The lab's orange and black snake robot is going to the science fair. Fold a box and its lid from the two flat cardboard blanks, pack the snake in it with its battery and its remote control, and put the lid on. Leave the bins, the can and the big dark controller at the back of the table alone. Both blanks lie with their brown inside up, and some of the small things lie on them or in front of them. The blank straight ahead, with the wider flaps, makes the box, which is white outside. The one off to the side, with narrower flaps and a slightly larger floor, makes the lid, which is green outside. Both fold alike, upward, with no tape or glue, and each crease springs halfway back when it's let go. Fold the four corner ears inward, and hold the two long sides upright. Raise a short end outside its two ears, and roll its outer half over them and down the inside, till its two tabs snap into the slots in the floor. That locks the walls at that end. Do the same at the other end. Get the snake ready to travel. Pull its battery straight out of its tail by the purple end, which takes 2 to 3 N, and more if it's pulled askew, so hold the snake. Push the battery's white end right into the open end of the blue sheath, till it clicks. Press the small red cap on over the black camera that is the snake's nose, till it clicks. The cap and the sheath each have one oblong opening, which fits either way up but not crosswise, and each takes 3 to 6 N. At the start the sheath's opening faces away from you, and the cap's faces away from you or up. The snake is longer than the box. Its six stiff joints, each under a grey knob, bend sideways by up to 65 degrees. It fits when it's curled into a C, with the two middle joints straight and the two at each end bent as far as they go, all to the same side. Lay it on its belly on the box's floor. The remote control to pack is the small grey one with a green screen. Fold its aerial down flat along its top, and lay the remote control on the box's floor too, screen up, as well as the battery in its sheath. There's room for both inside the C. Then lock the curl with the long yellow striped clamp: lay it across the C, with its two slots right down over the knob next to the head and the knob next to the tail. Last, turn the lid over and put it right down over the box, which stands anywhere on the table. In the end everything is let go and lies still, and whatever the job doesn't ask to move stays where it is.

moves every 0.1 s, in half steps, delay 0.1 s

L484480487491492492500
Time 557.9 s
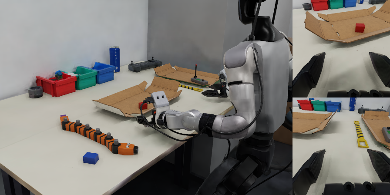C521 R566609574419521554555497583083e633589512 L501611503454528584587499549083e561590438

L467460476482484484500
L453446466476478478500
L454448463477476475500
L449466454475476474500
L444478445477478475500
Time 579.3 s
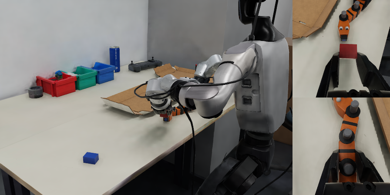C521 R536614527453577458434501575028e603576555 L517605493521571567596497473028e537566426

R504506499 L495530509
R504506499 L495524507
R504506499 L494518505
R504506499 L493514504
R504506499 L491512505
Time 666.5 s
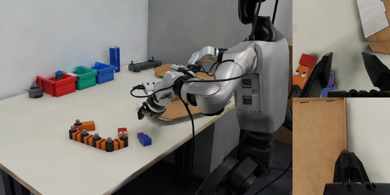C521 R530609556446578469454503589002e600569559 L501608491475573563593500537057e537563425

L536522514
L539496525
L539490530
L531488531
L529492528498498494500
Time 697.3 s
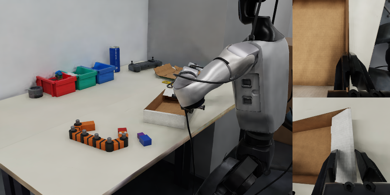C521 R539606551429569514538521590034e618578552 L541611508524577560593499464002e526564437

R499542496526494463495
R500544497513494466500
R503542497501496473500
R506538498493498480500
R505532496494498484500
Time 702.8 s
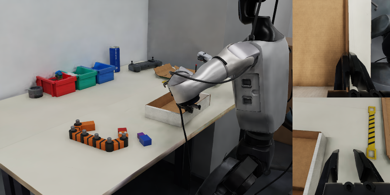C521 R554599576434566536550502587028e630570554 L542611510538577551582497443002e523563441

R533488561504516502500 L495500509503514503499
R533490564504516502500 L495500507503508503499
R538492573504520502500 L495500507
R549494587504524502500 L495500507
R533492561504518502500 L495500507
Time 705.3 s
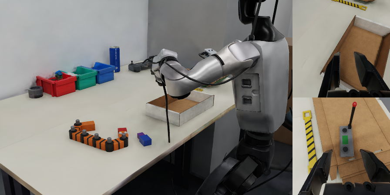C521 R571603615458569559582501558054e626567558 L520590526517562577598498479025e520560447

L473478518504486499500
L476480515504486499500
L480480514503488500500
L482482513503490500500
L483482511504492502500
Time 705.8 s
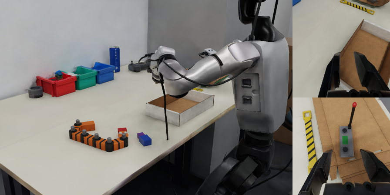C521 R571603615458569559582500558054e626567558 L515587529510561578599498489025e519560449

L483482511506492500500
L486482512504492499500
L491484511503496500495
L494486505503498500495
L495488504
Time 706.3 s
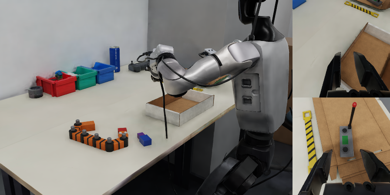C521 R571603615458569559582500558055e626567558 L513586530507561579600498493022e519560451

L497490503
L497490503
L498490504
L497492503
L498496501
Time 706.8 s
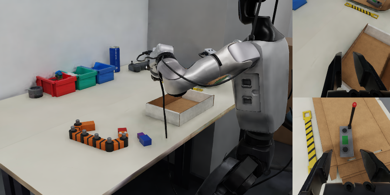C521 R571603615458569559582500558055e626567558 L513585531507560580600498493021e519560451

hold
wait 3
R496520511
R490540522
R490554529
R492562528
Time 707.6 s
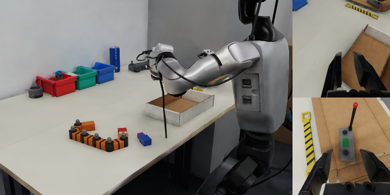C521 R569607618457569559582502558055e623568558 L513585531507560580600498493021e519560451

R497556521
R499548514
R502532506
R500516500
R497508497500500497460
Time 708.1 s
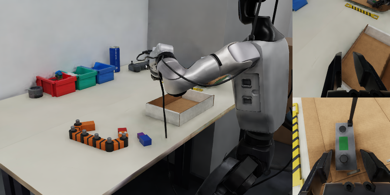C521 R569614621458569559582501557055e617570559 L513585531507560580600498493021e519560451

R496506495502498499460
R496506495500498500460
R495506494500498500465
R498506494499498498465
R499506496499498498465
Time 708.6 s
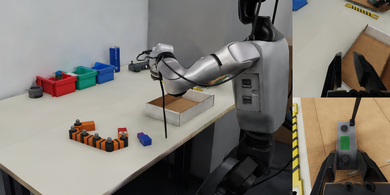C521 R569615621459569560582500557036e617570558 L513585531507560580600498493021e519560451

R499506496
R499506496
R496476493
R495446488
R493420488
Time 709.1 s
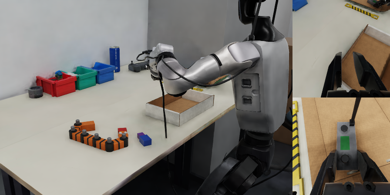C521 R569613619460571558581499558036e619569559 L513585531507560580600498493021e519560451

R484418474504490505490
R477436451501480504490
R477454454501480504490
R475462448502478506490
R474470441502474506490
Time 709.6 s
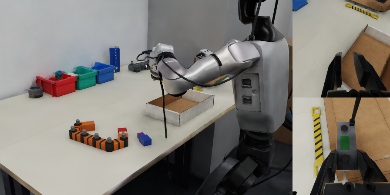C521 R566603611454571553575499567036e624566559 L513585531507560580600498493021e519560451

R473472437504472505490
R469470435505472506490 L508500522504508499500
R469474432504470507490 L517500546509516498500
R472476435502472506490 L518502556510518499500
R469474435504472505490 L518504556510518502490
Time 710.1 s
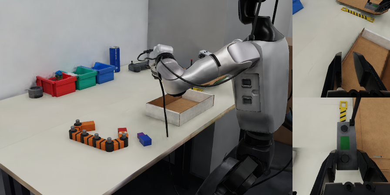C521 R561601595443571541558500581036e629565557 L515585536513556582599496487021e518561454

R468478430504472505490 L519504557510520502490
R472482435503472503490 L518504556510520502494
R470488434503472503490 L507504533506512500489
R469490429501470502490 L500502513501504502489
R466488432501472504490
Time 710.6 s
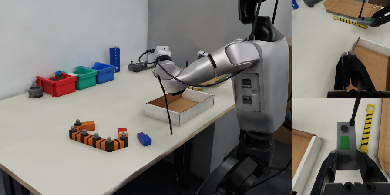C521 R554599577433570525536500593036e629565557 L519586546523551583597496475000e518564463

R466492432501472504490 L501496504
R465496427500470503490 L503496503
R466496432501470502490 L503498503
R466496435501472502490
R467500433501472502490
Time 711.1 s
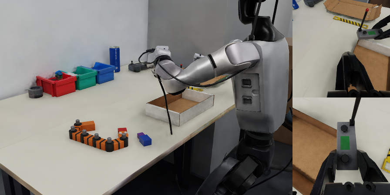C521 R547599562429569510515502599036e625567558 L519586546523551583597497475000e518563463

R469500438501474502490
R479500460503482500490
R484498469503486500490
R484498472501488502490
R480496470501488504490
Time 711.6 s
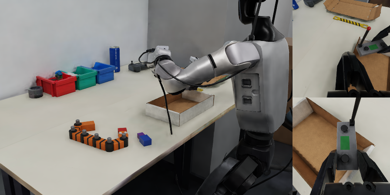C521 R542599550428570497498502600036e620569559 L519586546523551583597497475000e518563463

R484496477503490503490
R487494482501492502490
R488494486501494502490
R488494486500494503490
R488496486500494503490
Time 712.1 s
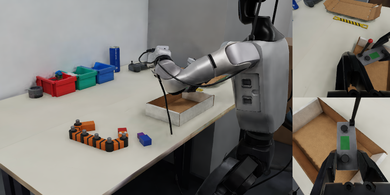C521 R540600544429570492490502599036e616570559 L519586546523551583597497474000e518563463

R488494489501494504490
R488494492
R490492498
R492492499
R495492504
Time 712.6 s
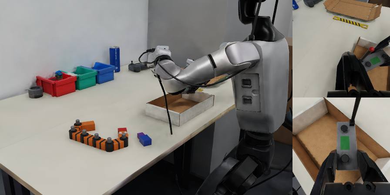C521 R538600542429570489486502599036e614571559 L519586546523551583597497474000e518563463

R494492502
R494492502
R495492504
R494492502
R494492502
R497494503
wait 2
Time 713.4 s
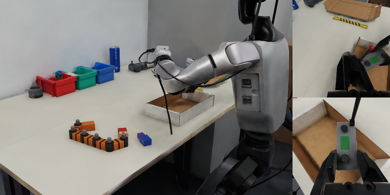C521 R538599542428569489487501599036e614571559 L519586546523551583597497474000e518564463

hold
hold
L520504502498498486500
L539508503496494470500
L554510505495492460500
L557510502492490457500
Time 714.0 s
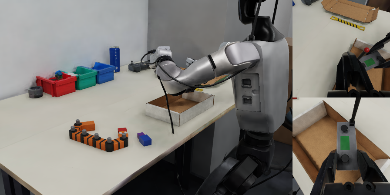C521 R538599542428568490487501599036e614571559 L523586547527550583596488476000e519565464

L552512503495492465500
L551516502495496473500
L548524501499500483500
L540530501498502491500
L528534500
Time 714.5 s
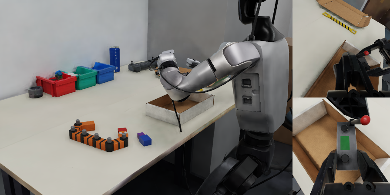C521 R538599542428569490487501599036e614571559 L532589548531546583594470482000e521571465

L520540499
L513544497
L509546495
L506538495
L502530493495498497500
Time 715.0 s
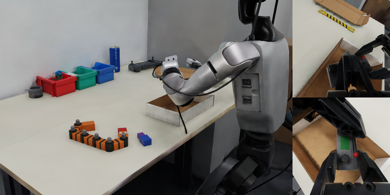C521 R538599542429569490487501599036e614571559 L536594549533544583593469480000e523574465

R496498498 L495506491493498498500
R496498498 L488484489493498498500
L484466487493500498500
L484452490
R506506500 L493464495
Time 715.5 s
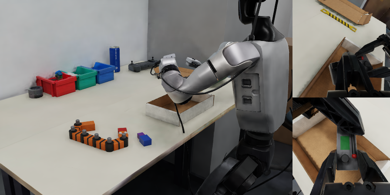C521 R537598542427567489487501599036e614571559 L533592548532547582593470482000e522572465

R506506500 L500484497
R504506502 L503498497
R503502500
R503502500
hold
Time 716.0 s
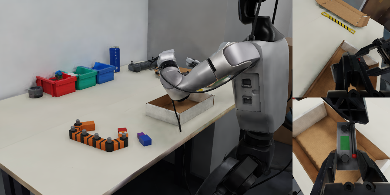C521 R538599542428568490487501599036e614571559 L532588548532547582593469481000e521570466

hold
hold
hold
hold
L485502473497496505500
L469502448492494512500
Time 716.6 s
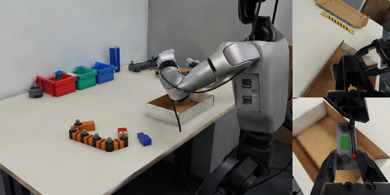C521 R538599542428569490487501599036e614571559 L532588547532547582593468481000e521570464

L463500432490494516500
L479498453493498511500
R497502497500490500490 L479500453495498509514
R496504493500478500490 L472502445493494511509
R494506492502472499490 L461502431492492515505
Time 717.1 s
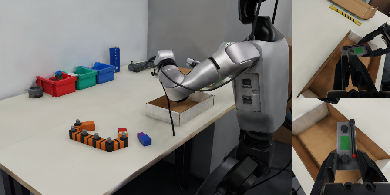C521 R538599541429569486483502598036e614570559 L524589535524555580596477487007e520566454

R493506495502480499490 L477496454495496509500
R495506494500480500490 L474498454495496512507
R495506491500476500490 L469500445495494512507
R494506492501472502490 L459502430492492515500
R493504495501480502490 L470498455496494514500
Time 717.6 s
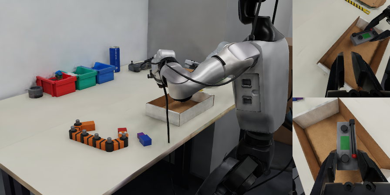C521 R537600538433569471462502592036e613567561 L517590519514563577599486494015e523560442

R495506497501480502490 L473498455497494513508
R494504492501476502490 L470504442495490512508
R492504494501472502490 L462508427492486512500
R495504497503482500490 L474498457498492510500
R495506497502480499490 L475498458499490508507
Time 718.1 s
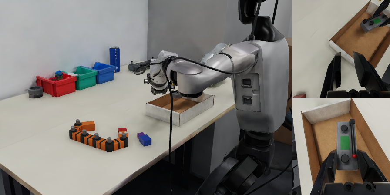C521 R537601536438568461448502585036e611566562 L512592507505568573600492501022e527553432

R495504491500476500490 L474504444498486510507
R492504491501470502490 L470510426495482509500
R495504494501480502490 L476490462503490510500
R493508495501482502490 L475486467506488510507
R495510494500480500490 L475500448501482507506
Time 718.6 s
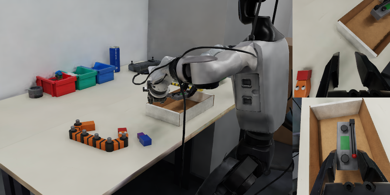C521 R537602534446568451434502575036e608565562 L508595495496570571599494511030e535546425

R492510494501476502490 L474514425495478507500
R495508497501482502490 L474502451496486511500
R494518500501490502490 L479508444494484508506
R494528500501494502490 L483518430493480504506
R494538500 L482528413490476501500
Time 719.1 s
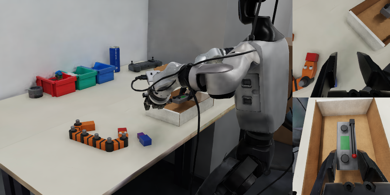C521 R536605533453568444425502566036e605566562 L505597483485571569597496525038e543550419

R497530503500496500490 L484518438493484504500
R497524503 L483520436493484504505
R497524503 L485524426491480502505
R498530501 L484528412490476501500
R498522501 L489522434492482499500
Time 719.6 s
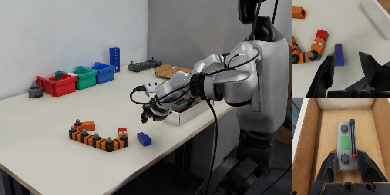C521 R536612533454568443424503565036e604569560 L503601469475573564592497539044e551552415

R497510500 L492512462493492501506
L499508480494496500506
L501508486
L501508486
L501508486
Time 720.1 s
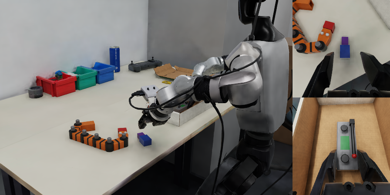C521 R536614533454568443424503565036e604570559 L501602464472573562590498543050e553553415

L503508487
R498500501501500502515 L501506489
R498498501501500502515 L499504493
R498498501500500500512 L499502496
hold
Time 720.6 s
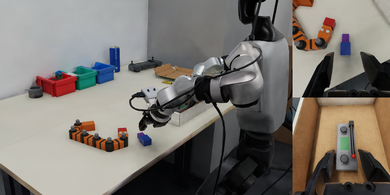C521 R536614533454568443424502565048e604570560 L501603463472574560590498544050e553553415

hold
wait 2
R503470503
R505442509
R507418505
R503440497
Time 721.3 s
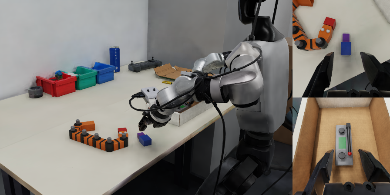C521 R537608535454569445424501565049e605567561 L501603463471575560590498544050e553553415

R509452514497512500500
R513456534498522501500
R516462557498536501500
R516478562497540503500
R515488571497544503500
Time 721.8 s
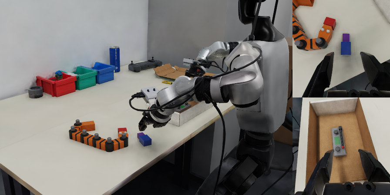C521 R539599542446570452435501576049e611561563 L501603463471575560590498544050e553553415

R513488575498546504500
R515488577498548501500
R516488575498548501500
R518492574498548501500
R518494574500546503500
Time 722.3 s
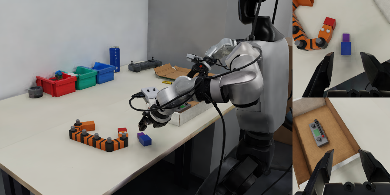C521 R543598559433570474465501594049e619558563 L501603463471575560590498544050e553553415

R516494572500548503500
R518496574500548500500
R521500571499550498500
R524502569499550498500
R524506566499550498500
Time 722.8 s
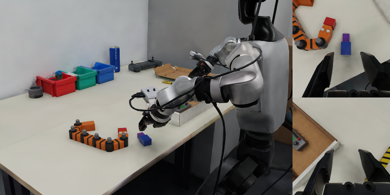C521 R546599574428570499500501600049e623558562 L501603463471575560590498544050e553553415

R524504563499550498500e508516494
R523508562499550498495e503520495
R525508558499548498495
R518502540500532497500
R518506534500530497500
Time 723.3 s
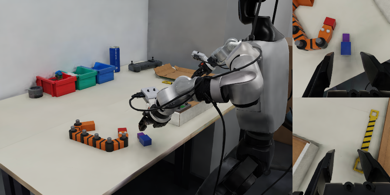C521 R550601587434571523534501594045e624561561 L501603463471575560590498544050e553553415

R517508533500530497500
R515506534499530498500
R513504525499520498500
R512504521499518498494
R510502521500516500494
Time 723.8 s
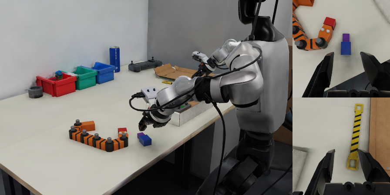C521 R553602593441573535551500586043e623563560 L501603463471575560590498544050e553553415

R510502521500516500500
R510500521500516500500
R510500521500518500500
R508502519500518500500
R507500515500512500500
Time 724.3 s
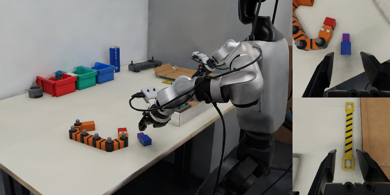C521 R554604596445573541560500580039e622564560 L501603463471575560590498544050e553553415

R505498509500506500500
R504496505
R504496505
R504498505
R504496505
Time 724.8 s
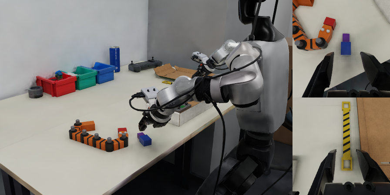C521 R555604597447573543563500578039e622564560 L501603463471575560590498544050e553553415

R504498505
hold
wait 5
L495528509
L490556519
L493552516
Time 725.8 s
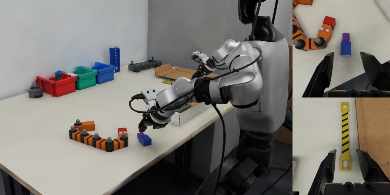C521 R555604598447573543563499578039e622564560 L501605464471574561590498545050e553554415

L498552510
L498552510
L496536508
L503522500
L503506500500500500460
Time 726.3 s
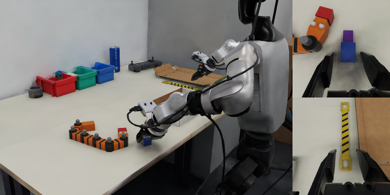C521 R555603598447573543563499577039e622564560 L499615466472575560589498545050e549559417

L500500503500500500460
L500498503500500500465
L500498503500502500475
L500498503500502500475
L500500503500500500475
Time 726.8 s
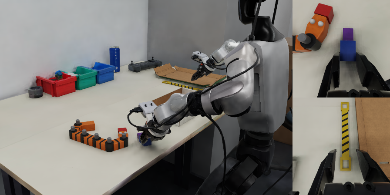C521 R555603598447573543563499577039e622564560 L500616466472575560589498545026e549559417

hold
hold
L506460516500502500490
L513420531
L522420554503514500490
L525440570504524502490
